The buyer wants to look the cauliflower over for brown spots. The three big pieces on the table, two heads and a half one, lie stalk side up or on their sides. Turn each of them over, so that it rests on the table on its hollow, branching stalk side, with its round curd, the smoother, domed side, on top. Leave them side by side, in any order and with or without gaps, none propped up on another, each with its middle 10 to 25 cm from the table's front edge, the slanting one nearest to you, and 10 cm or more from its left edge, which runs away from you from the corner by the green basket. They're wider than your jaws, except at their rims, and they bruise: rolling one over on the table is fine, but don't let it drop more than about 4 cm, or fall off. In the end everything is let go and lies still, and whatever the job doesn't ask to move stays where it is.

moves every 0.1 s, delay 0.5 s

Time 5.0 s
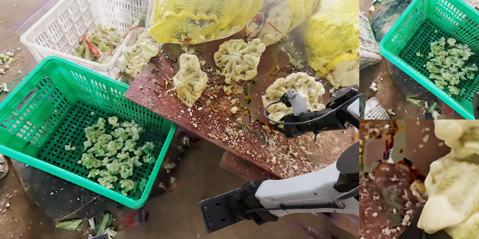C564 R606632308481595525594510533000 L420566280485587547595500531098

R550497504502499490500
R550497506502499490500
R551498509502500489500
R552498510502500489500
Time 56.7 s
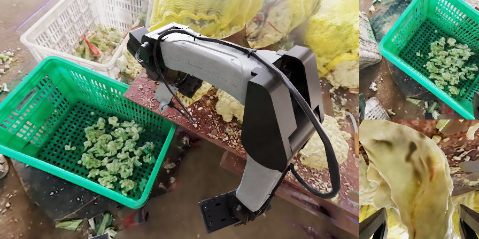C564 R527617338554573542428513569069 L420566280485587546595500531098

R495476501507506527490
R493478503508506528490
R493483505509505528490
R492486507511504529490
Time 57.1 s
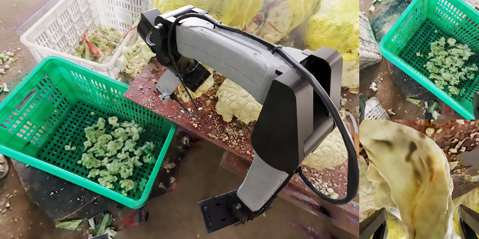C564 R529610339543582537434500575069 L420566280485587546595500531098

R490491509512503529490
R487493512513502530490
R485492515515502532490
R484491518516502533490
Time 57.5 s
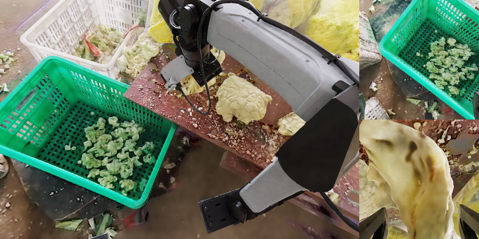C564 R531602339527588539443482580069 L420566280485587546595500531098

R483488521517501534490
R481485524518500534490
R479483526518500534490
R479482527518499535490
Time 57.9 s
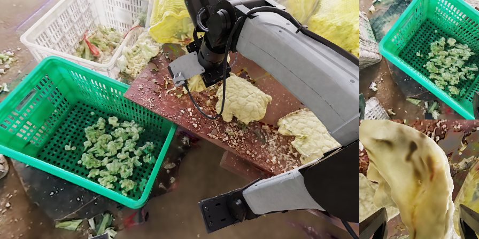C564 R534602338510590543454466582069 L420566280485587546595500531098

R478481528521500534490
R478479528524500534490
R477476529525502533490
R477471533527503533490
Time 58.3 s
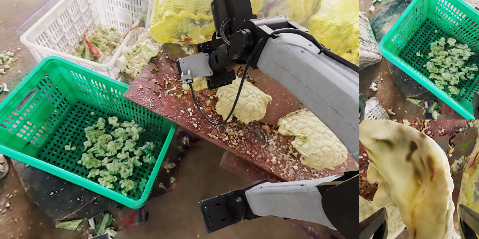C564 R536603339492587549470451582069 L420566280485587546595500531098

R478471536527505532490
R479473537528506532490
R479484535528507529490
R480494534528507528490
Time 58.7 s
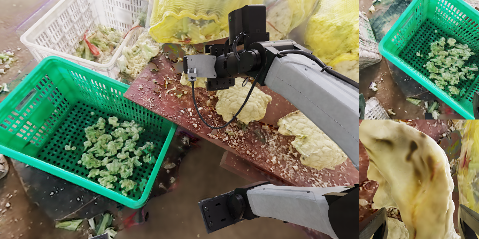C564 R536607342477580556489441580069 L420566280485587546595500531098

R481490530525504522490
R483493527526504519490
R483489527530504518490
R483484524528502515490
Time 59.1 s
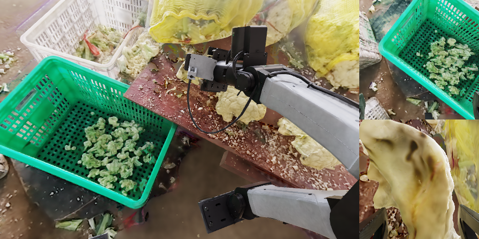C564 R535611347470567568512432572069 L420566280485587546595500531098

R484491518526502514490
R487500512523503513490
R488506509524503513490
R489511505522503512490
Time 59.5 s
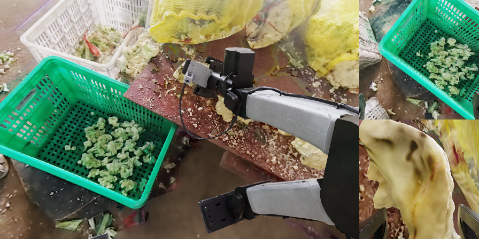C564 R534620351469555577528428563069 L420566280485587546595500531098

R494508496514502508515
R499505488505500504515
R502502484499498501529
R502497485498497501516
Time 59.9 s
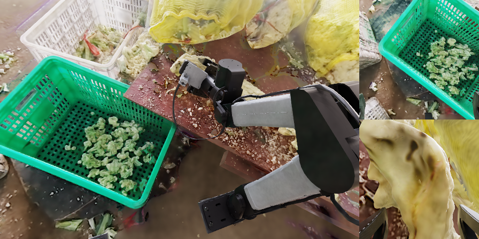C564 R531623357469536588539420546069 L420566280485587546595500531098

R500499485498496501509
R498503484498496501500
R496503486499496502500
R495500486500496502500
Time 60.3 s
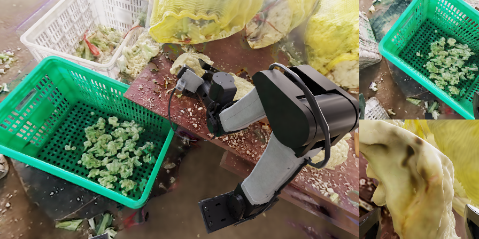C564 R532627357472528592544419538089 L420566280485587546595500531098

R494500483498496501500
R494500483498496501500
R494500483498496501500
R492498484499496502500
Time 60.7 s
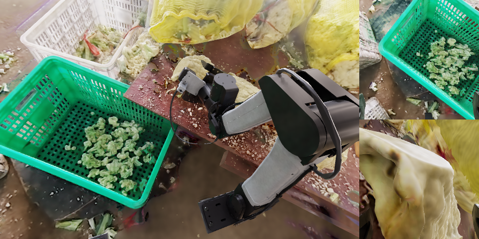C564 R533627354473532591543420541097 L420566280485587546595500531098

R490497484499495502500
R490496487500495502500
R491495490502495503500
R491496492502496503500
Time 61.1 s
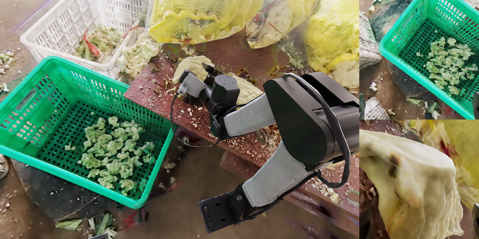C564 R534628352474536590542421544097 L420566280485587546595500531098

R491496492503496503500
R491496492503496503500
R491496492503495503500
R492494495503496503500
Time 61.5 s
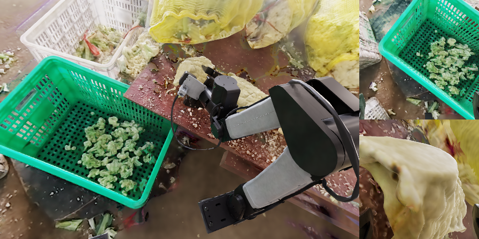C564 R534628350474539588541422547097 L420566280485587546595500531098

R493494497503496503500
R494494499502497502500
R496495500502498502500
R498496501
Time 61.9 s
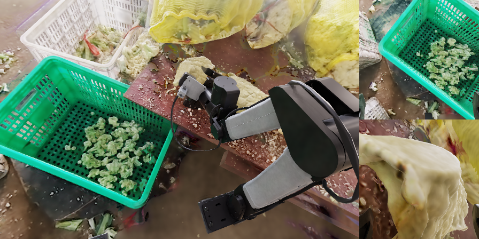C564 R534629349474539588541422547097 L420566280485587546595500531098

R499498501
hold
hold
hold
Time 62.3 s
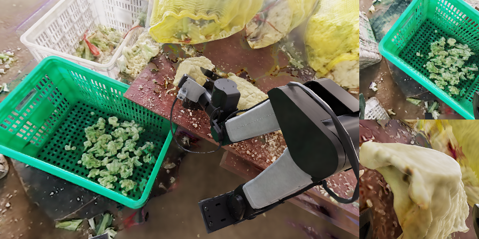C564 R532628348471537588542422547097 L420566280485587546595500531098

hold
hold
hold
hold
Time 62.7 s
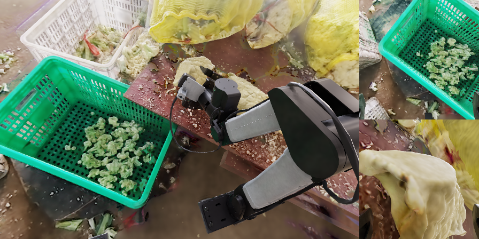C564 R532627348470536588542422546097 L420566280485587546595500531098

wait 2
R505497489
R508492478
R511486469
R512482468
R514476473496502504500
R515474477491504508500
R512468489490503506500
R508469497489502501500
R503487502488500498500
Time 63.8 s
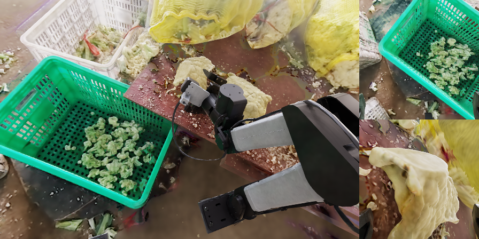C564 R534621340470533589543421544097 L420566280485587546595500531098

R503504500489500497500
R504519496489500497500
R504517496492500498500
R503509499495500498500
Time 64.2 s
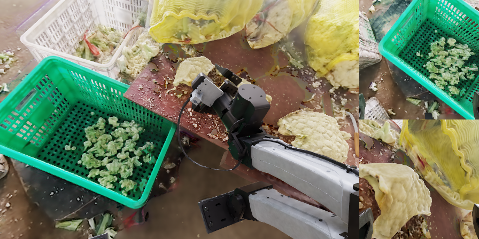C564 R537605336470529591549423541097 L420566280485587546595500531098

R503506500496500499500
R502504500
hold
R499497502
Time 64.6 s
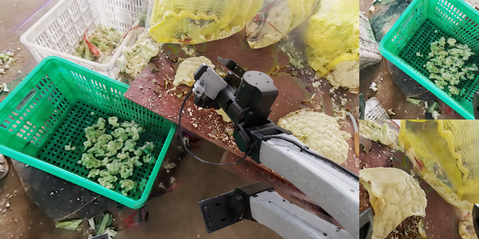C564 R537604336470535589548425546097 L420566280485587546595500531098

R499496503
R500496502
R500497501
hold
